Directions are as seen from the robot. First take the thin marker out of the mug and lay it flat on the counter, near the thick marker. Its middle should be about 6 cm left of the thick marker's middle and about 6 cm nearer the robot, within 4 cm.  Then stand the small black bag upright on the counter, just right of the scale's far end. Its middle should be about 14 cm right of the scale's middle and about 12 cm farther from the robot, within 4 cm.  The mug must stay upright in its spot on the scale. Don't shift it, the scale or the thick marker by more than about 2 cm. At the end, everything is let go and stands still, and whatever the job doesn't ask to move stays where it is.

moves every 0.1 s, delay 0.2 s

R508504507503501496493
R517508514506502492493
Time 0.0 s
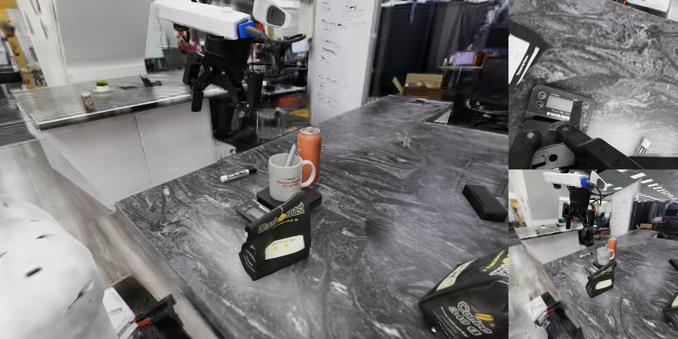C526 R480537369473596503418475552088e413482286

R530514525511504486482
R538519532514506481489
R543522535516507477478
R545524535517508475488
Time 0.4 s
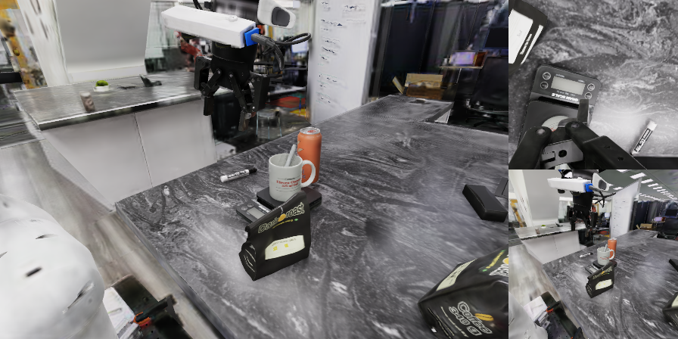C526 R488540376483598513418479552069e412483285

R546524534517508474477
R546524533517509474487
R545522531516509475484
R544521530516509476494
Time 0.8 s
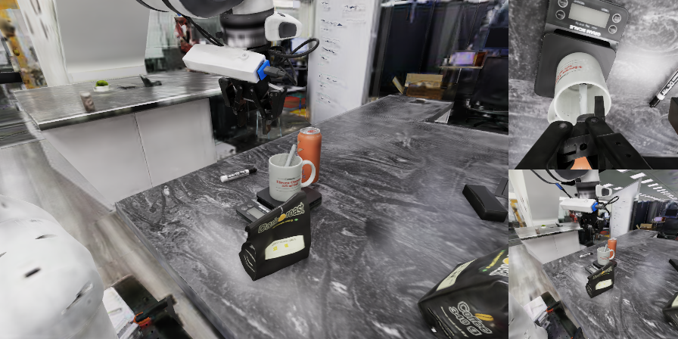C526 R504548391511593534417490556046e411483285

R537517524513507480500
R531515519510506484500
R521510511505504490500
R514504505502503494500
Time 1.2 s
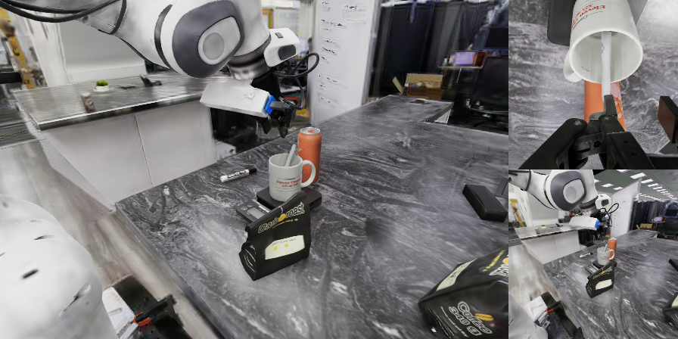C526 R514553399530584545420497560040e411482287

R509500501500502496500
R507497499500502497500
R506497498500502497500
R505498498500502498500
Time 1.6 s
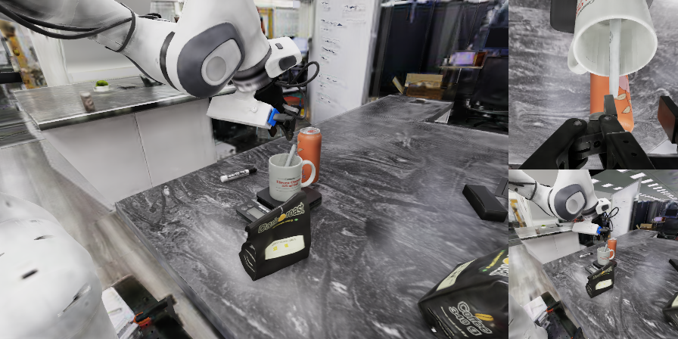C526 R516554400533582546420498560040e412482289

R504499498
R502500499
hold
hold
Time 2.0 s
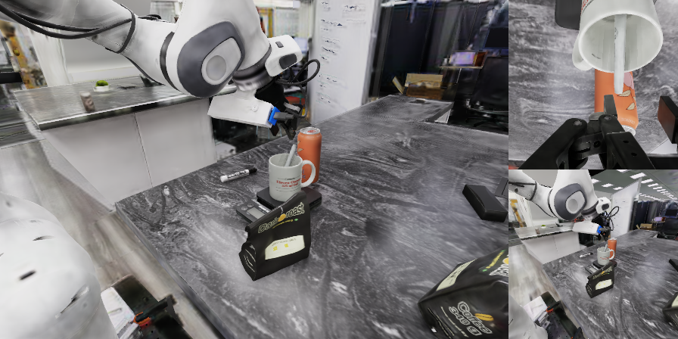C526 R517554399535582545421500561040e412482289

hold
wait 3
R507510505500502500500
R514519510500504500500
R518528514499504500500
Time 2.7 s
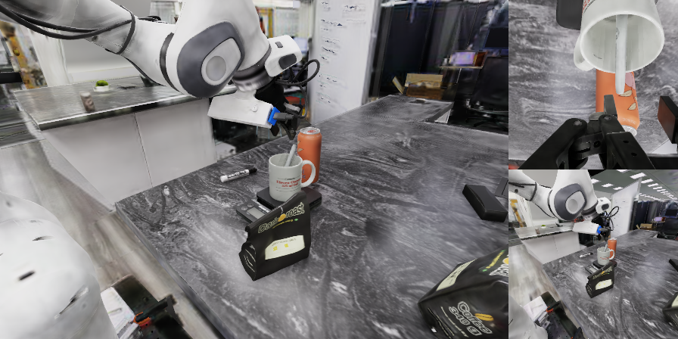C526 R518555400536582545422500562040e413481291

R519533517499504500500
R517530517
R515524515
R511513511
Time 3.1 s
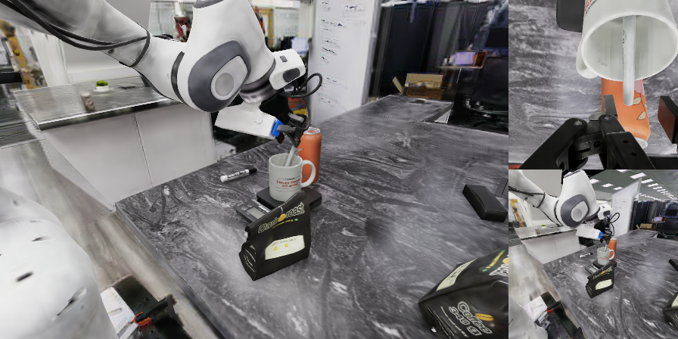C526 R521562403537582544424500565040e417479296

R508504507
R505497505
R504495504
R503495504
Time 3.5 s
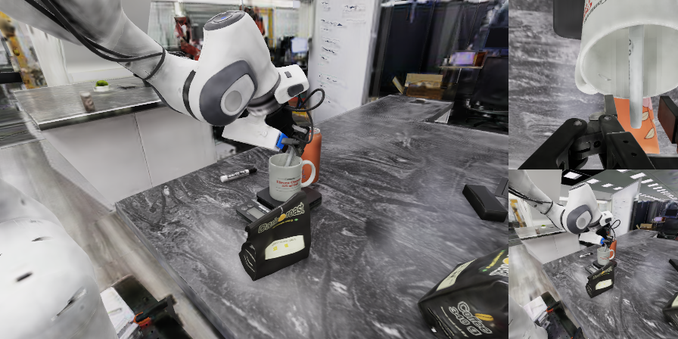C526 R523567405538582543424500565040e420478301

R503495503
R502497503
R501499502
hold
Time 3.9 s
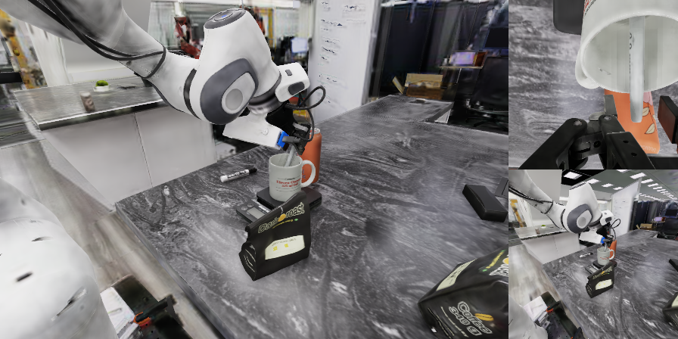C526 R524566405538581544424500565040e421478301

R500501500499499501492
R499501500499499501492
R499500500499499501487
R499500500500499500493
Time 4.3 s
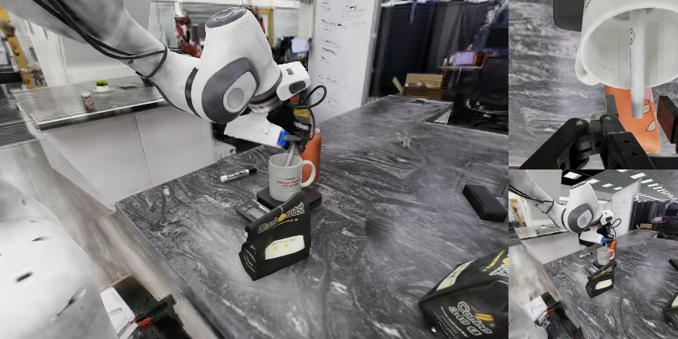C526 R524566406538582543424500565032e421478301

R499499500500499500486
R499500499500500500492
R499500499500500500477
R499500499500500500484
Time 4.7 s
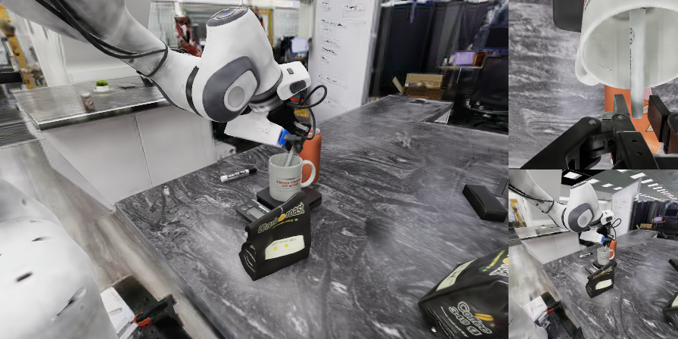C526 R524566406538582543424500565017e421478301

R499499499500500500486
R499499500500500500491
R500491501500500500491
R501482502500500500491
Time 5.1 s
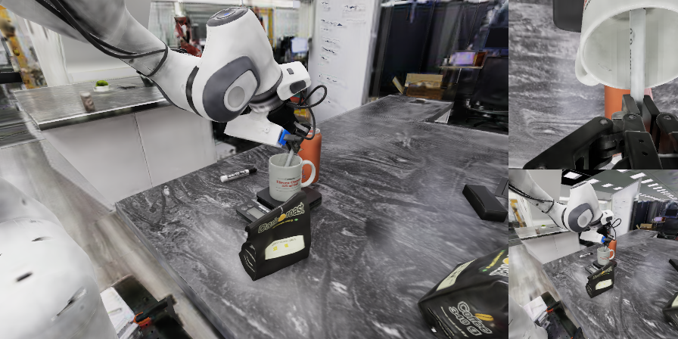C526 R524566406538582543424500565010e421478301

R504466506
R507452509
R510441512
R512435513
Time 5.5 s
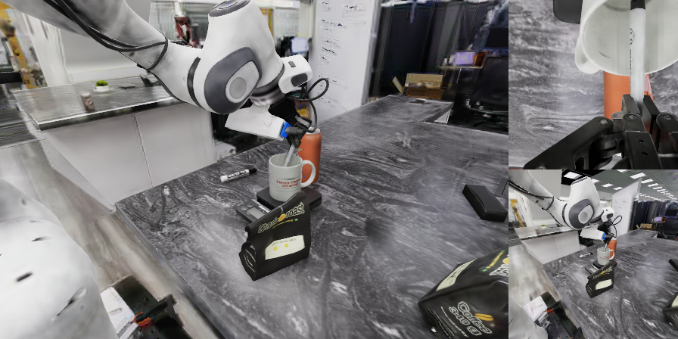C526 R525560407537582543424500565010e421478301

R512443512
R511453510
R509473506
R507488503
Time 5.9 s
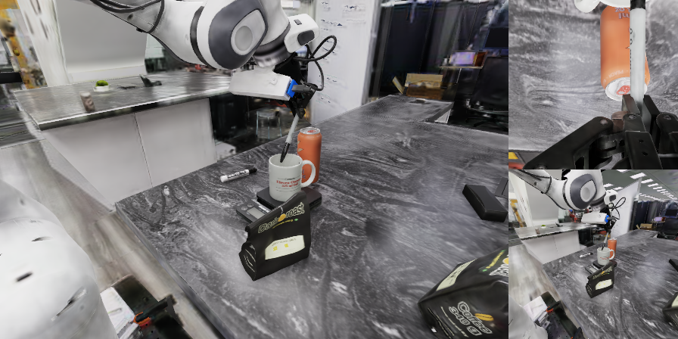C526 R528541411536582545423499564010e420478300

R506498501
R505502500
R505502500
R504501501
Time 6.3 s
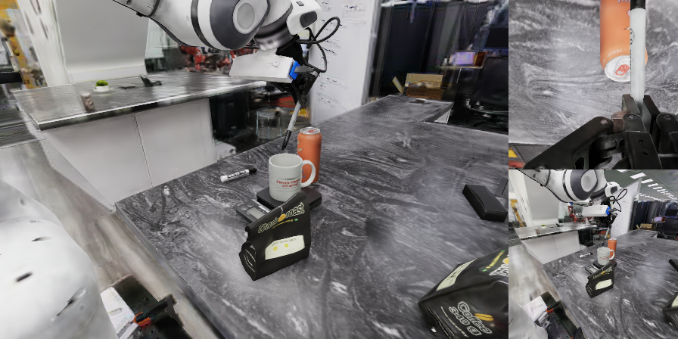C526 R528538412537582544423500564010e420478301

R502500501
hold
hold
hold
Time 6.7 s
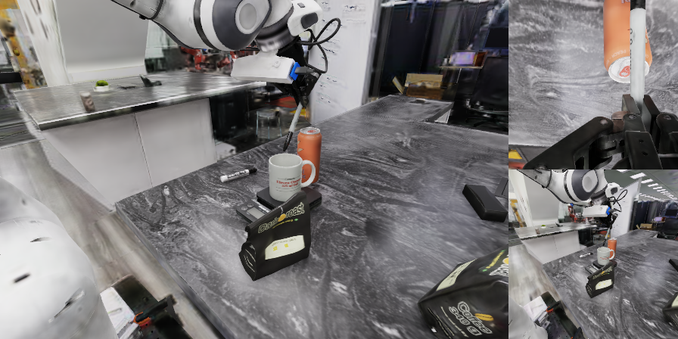C526 R529539412537582543424500565010e420478302

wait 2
R488502506497499502491
R476504513494498505491
R458508525489498509491
R446511535485498512491
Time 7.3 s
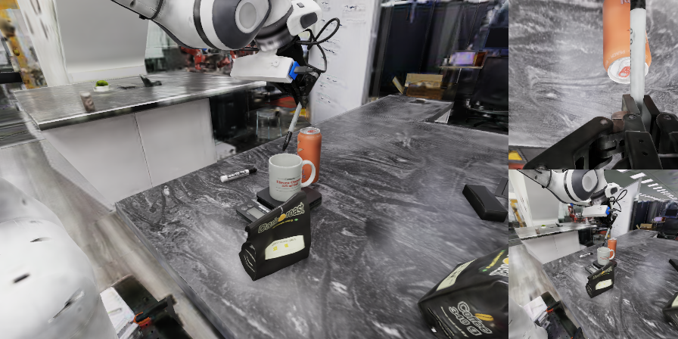C526 R527539413536584541424501565009e421478303

R441521541482498514491
R441531544481497515491
R444541544481497515491
R447547543481497515491
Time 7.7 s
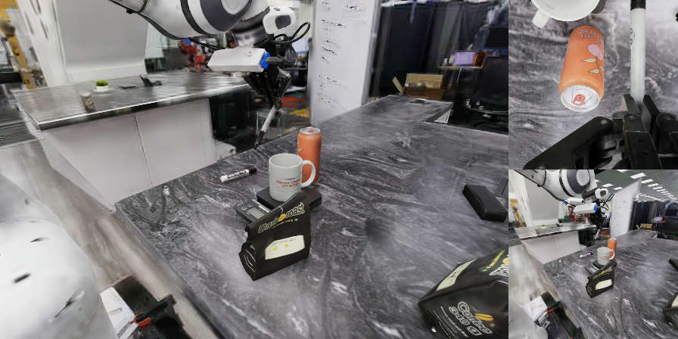C526 R506546423522594524422502563009e424478310

R448551543481497515491
R448552543481497515491
R448553542481497515491
R449555541481497515491
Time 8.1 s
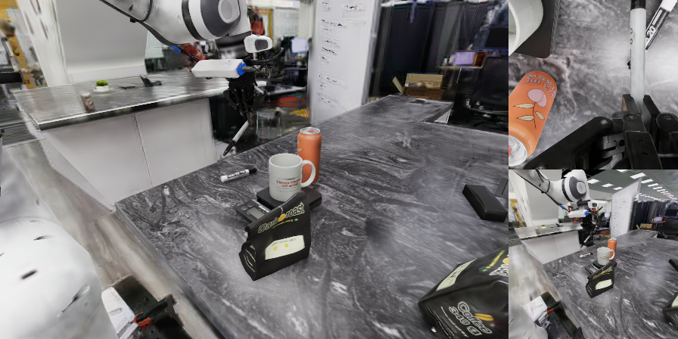C526 R492559432509599508421502561009e431479321

R454559538482497515491
R459563535482497515491
R471563527484497513491
R481560520486498512491
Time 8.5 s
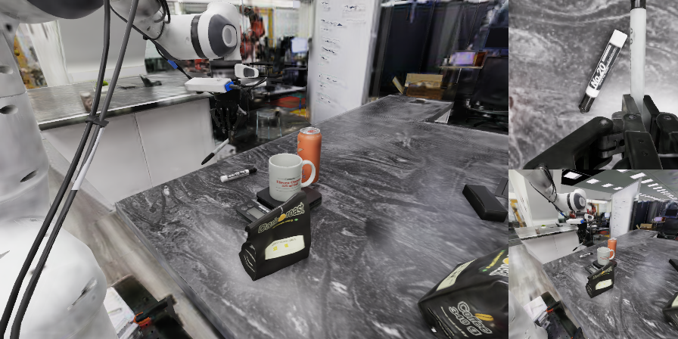C526 R476579442492599487419501558009e442485340

R489549514490498509491
R493539510493499506491
R494526508496499503491
R494517506498498502491
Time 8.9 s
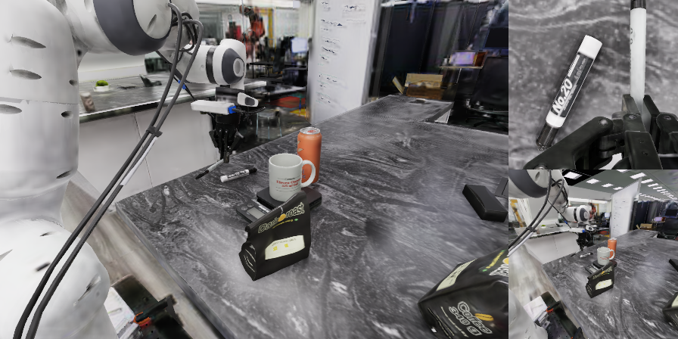C526 R473595445483596477418500558009e449492351

R494508504
R494502504
R494500503
R494499503
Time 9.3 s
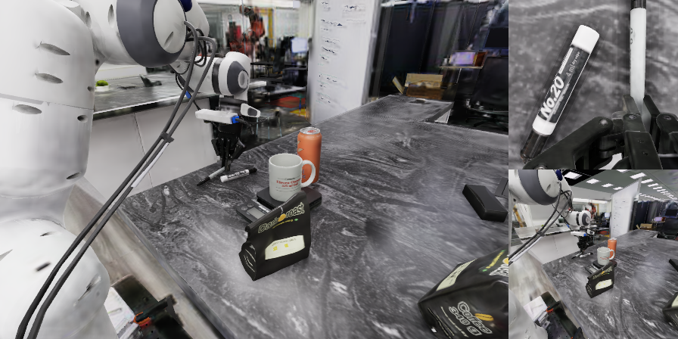C526 R473598446482595475418500558009e451495354

R494500503
R494500502
R495500502
R498500501
R500500500500500500518
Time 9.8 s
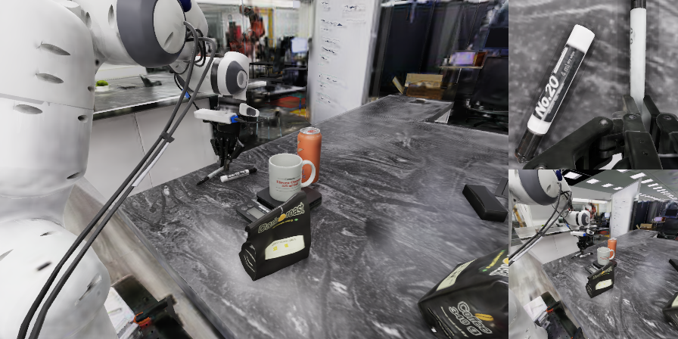C526 R472598447483595475418500557009e450495354

R502500499500500500518
R502500499500500500517
R500500500500500500507
hold
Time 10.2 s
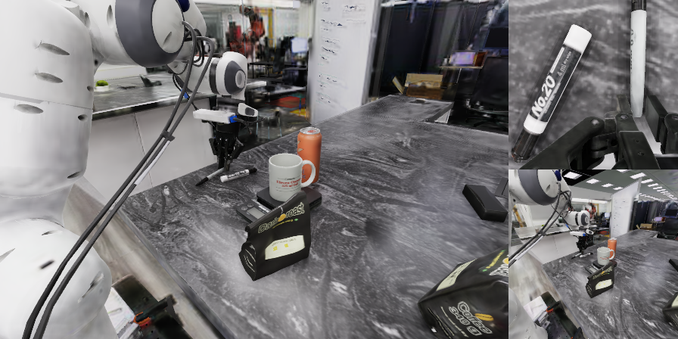C526 R472598446483595475418500557028e450495355

hold
hold
hold
hold
